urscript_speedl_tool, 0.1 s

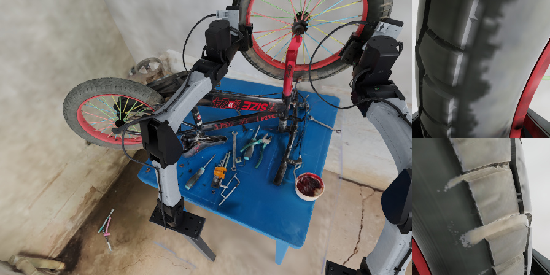R 391 447 632, 33 -1 94, 91 25 -32, 67. L 42 414 756, 39 2 92, 92 -7 -39, 67. Camera 960, -14 79 59, 98 18 0

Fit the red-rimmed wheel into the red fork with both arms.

speedl(in_tool([0.000, 0.000, 0.000, 0.00, 0.00, 0.00]), a=5) # right
rq_move(187) # right
speedl(in_tool([0.002, 0.005, -0.001, -0.02, 0.03, -0.02]), a=5) # left
rq_move(186) # left
